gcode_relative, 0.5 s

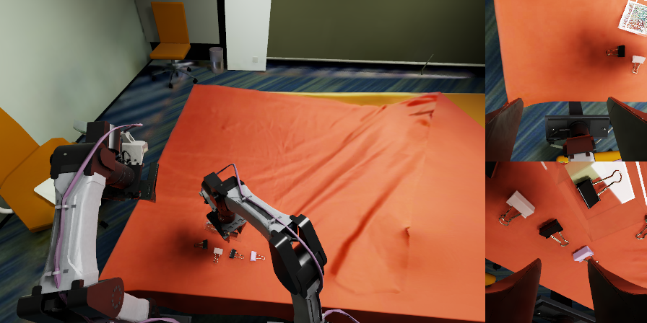R 270 11 97, 9 7 -99, 68 -73 1, 48. L 270 276 299, 46 -1 -89, 0 -100 1, 87. Camera -80 -40 823, 70 4 -72, 6 -100 1

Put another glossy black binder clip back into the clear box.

T1 G91 G1 X-23.4 Y0.5 Z-8.7 A0.1 B0.5 C19.3 S48.4
